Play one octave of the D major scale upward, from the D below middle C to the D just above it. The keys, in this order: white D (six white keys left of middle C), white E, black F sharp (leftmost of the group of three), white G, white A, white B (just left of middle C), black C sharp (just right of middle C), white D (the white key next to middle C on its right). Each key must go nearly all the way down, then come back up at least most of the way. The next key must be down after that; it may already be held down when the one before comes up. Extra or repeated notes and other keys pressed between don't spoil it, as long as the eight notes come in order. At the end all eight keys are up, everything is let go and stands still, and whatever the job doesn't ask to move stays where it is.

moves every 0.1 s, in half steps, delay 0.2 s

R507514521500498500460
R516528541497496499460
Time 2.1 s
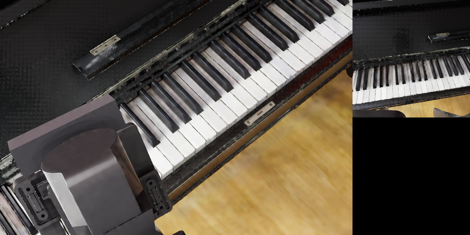C562 R478634294463567564587501550073

R525544561497494497460
R524564572494490496461
R517572568492486496483
R514574565492482496500
R513576563493482498500
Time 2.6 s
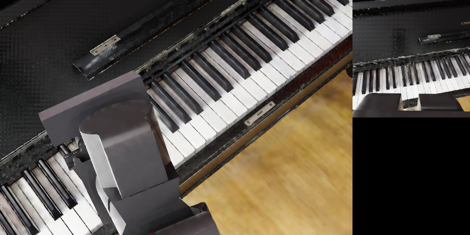C562 R482637301464567565588500548001

R512578561493482498500
R514580559495482497500
R514582559495482497500
R515580556496484499500
R514586552496484499500
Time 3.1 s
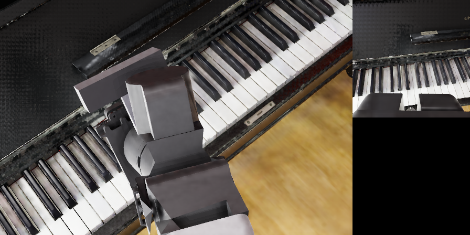C562 R487649316462570561585500553000

R513588551496484499500
R512588547497484499500
R510592535496486499500
R506588523497486499500
R504582513497488499500
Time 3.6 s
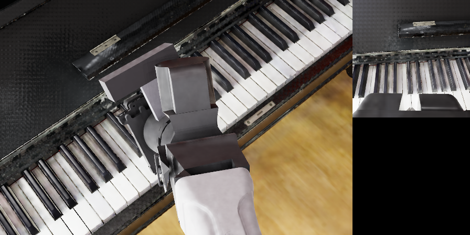C562 R491662325460571557582500557000

R503574501496490499500
R504576492492492501500
R504574486490494501500
R503574484489494499500
R504572482489494499500
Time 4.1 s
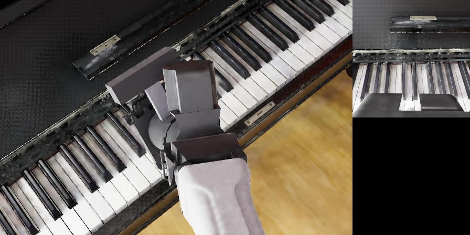C562 R492670330458570558580498560000

R504570482489496499500
R504568480489496499500
R504568480489496499500
R506568479487496500500
R506562479487496500500
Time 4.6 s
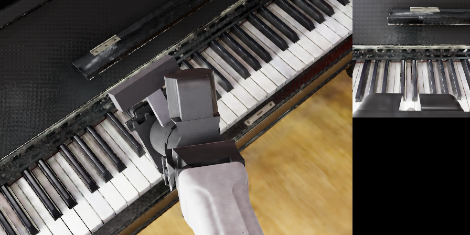C562 R492675330458570558579498561000

R506556479487496500500
R505552477487496500500
R505552477487496500500
R504552475487496500500
R504552475487496500500
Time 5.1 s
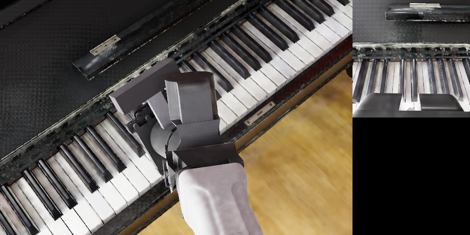C562 R492676331457569558579498561000

R505546477487498498500
R503528484491498499500
R500508494
hold
hold
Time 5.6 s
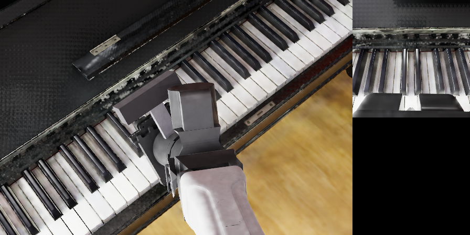C562 R492683328457572554578501562000

hold
R500512500
R501526502
R501532502
R501534504
R500528506
R500526506
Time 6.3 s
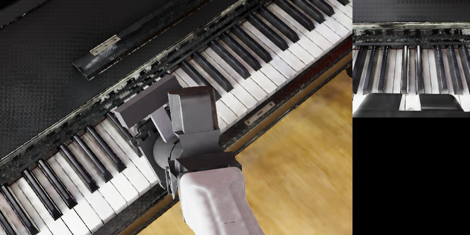C562 R492686328457573553578501562000

R500528506
R499536504
R497486505
R496438506
R507414515
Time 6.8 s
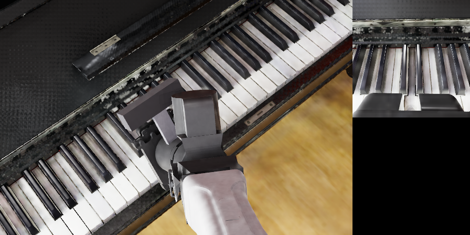C562 R492687328455572553578502563000

R517392526
R522434526506502498500
R525488519506502498500
R523536505
R511546502
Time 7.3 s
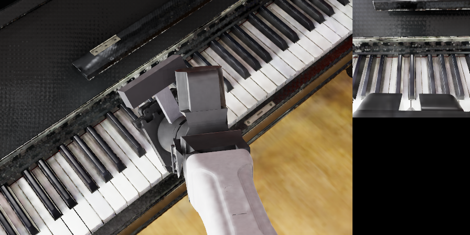C562 R494679332456573553578502563000

R504546505
R499534509
R498522513506500500500
R498520513507500502500
R498524511
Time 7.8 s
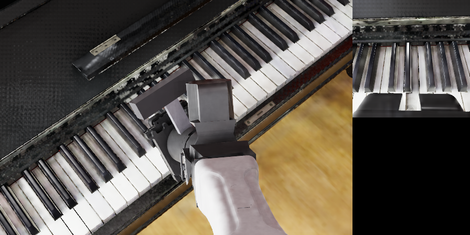C562 R497686330457574552578502562000

R499528509
R499536509
R496488508
R494438508
R491396530
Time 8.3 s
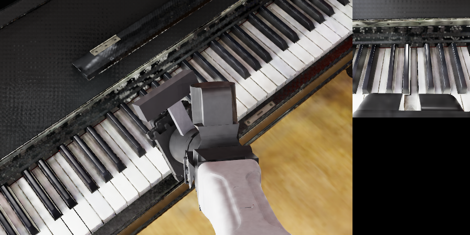C562 R497687331455572554578502562000

R489358556
R490370582505502496500
R489418580
R491486549490502495500
R496556508477502495500
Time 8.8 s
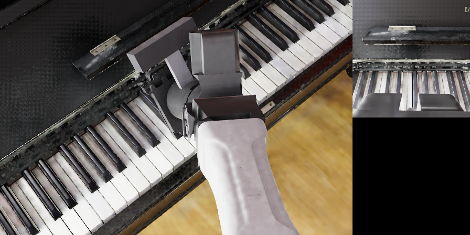C562 R496666344455567558578498562000

R499574484477502495500
R499560484485502494500
R499544490494502496500
R499538496
R499534503
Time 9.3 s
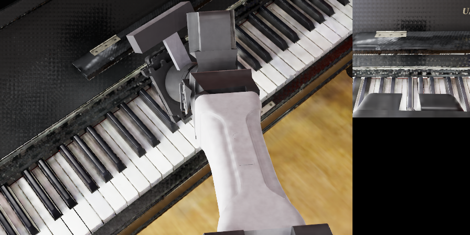C562 R496672347455571554578502562000

R497528510
R496524514505502496500
R496522514505502496500
R498524511
R498520511
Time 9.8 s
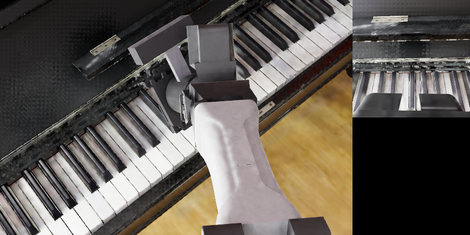C562 R496677345455573552578503562000

R497514510
R498510511
R497508510
R499508509
R498508507
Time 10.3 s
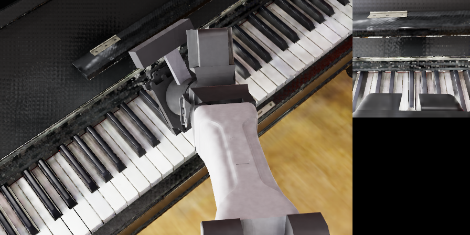C562 R496679346455572553578503562000

R498508507
R497506505
R497504503
hold
hold
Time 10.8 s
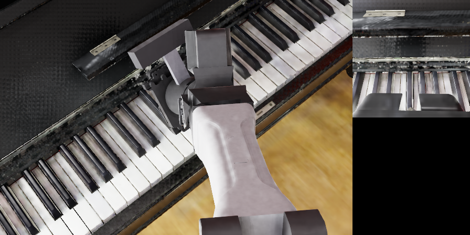C562 R496680347456572554579501562000

hold
hold
R499512498
R497526499
R499532498
R499536496
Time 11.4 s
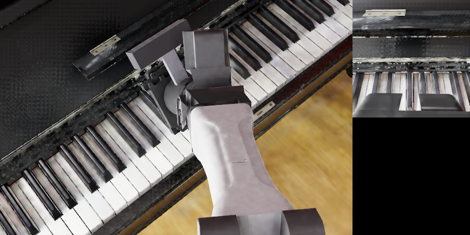C562 R496680347457572554579501562000

R499534498
R499536498
R497480499
R496432499
R521422482
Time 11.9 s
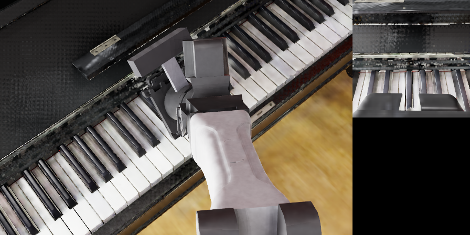C562 R496684347457572555579500562000

R546418468
R567426448
R561434454
R542478463
R517522469499494504500
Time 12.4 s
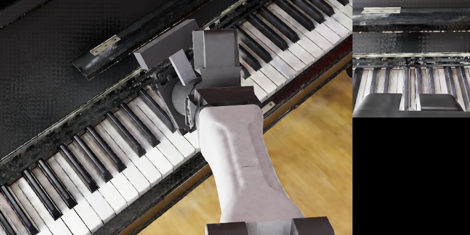C562 R501677345459573554580500561000

R503556472497492505500
R499536484502492506500
R497518503508492506500
R499512511510494505500
R502516506508494506500
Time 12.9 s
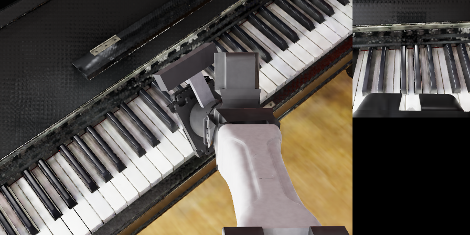C562 R506684339459576552580502560000

R503524501504494505500
R504530499501496504500
R504534499501496504500
R499478498
R497430497
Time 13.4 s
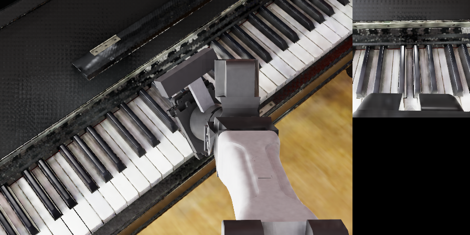C562 R506687340459574554579500561000

R506410506
R518392517
R525434517
R528490507
R527540493
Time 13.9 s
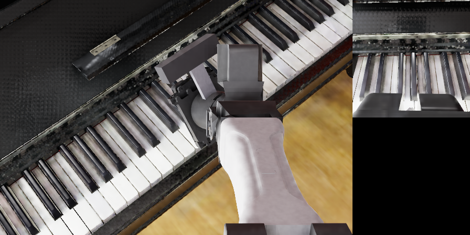C562 R506680343458573554579500561000

R517550488495496504500
R508550491497496505500
R503536495499494504500
R503520501504496505500
R503522501504496505500
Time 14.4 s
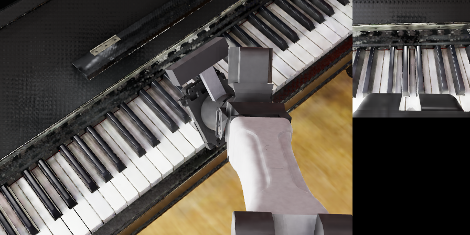C562 R510686343459574553580500561000

R502530499502496506500
R500478500501496504500
R498430501
R510410509
R522394520
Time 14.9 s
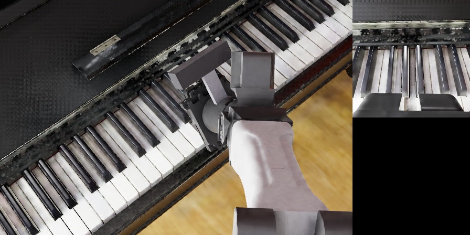C562 R510687343458573554579501561000

R525440519
R530498507
R528552490493498504500
R518562485493496504500
R508558487495496504500
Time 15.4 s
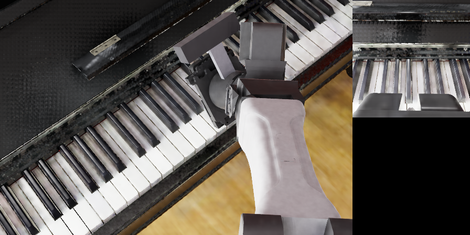C562 R513678349459572556579498561000

R502536493499496504500
R501518502504496505500
R501520504504496505500
R503530501502496506500
R500480500501496504500
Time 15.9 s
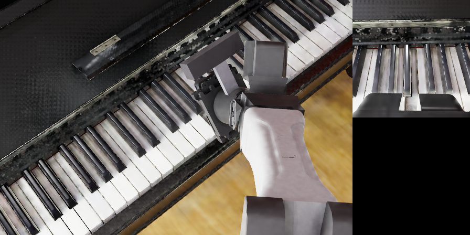C562 R515687347459574553579500561000

R497430499
R495392523
R491358547
R490378571
R490434565495498504500
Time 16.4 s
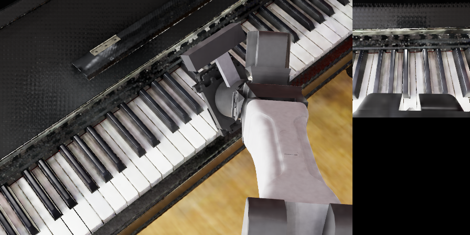C562 R515680350458573554579500561000

R487502530480498505500
R488560489470498506500
R491572467472498505500
R493554467480500505500
R494540477489500504500
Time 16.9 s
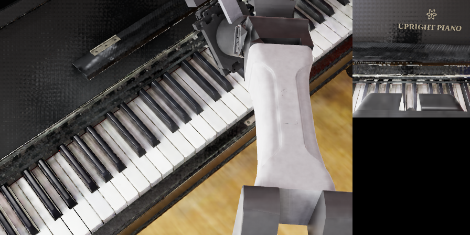C562 R515668366458569558579496562000

R497530484493500504500
R496520495
R498514501
R499514503
R498516501
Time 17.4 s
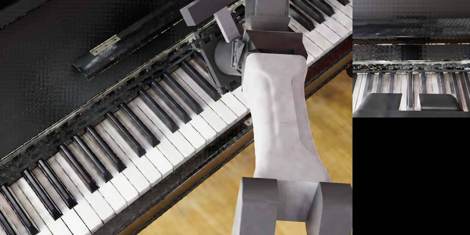C562 R514676362458574553579501562000

R497520499
R497516499
R497512499
R497508499
R497504497
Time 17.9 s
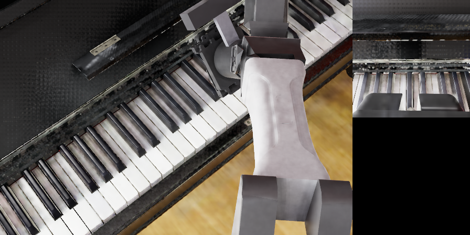C562 R514678362458573554579500562000

R499506496
R496504495
R497502497
R495500497
R497500499
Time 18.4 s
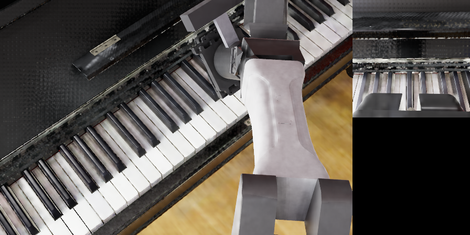C562 R514679362458573554579500561000

hold
hold
hold
R497514499
R497528499
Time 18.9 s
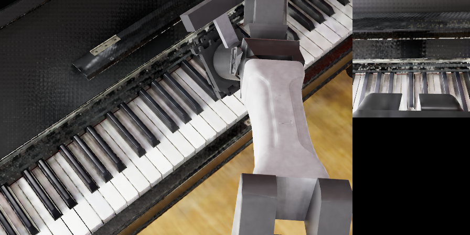C562 R514679362456572553579502562000

R497534499
R500530500
R503528503
R503532503
R501480504
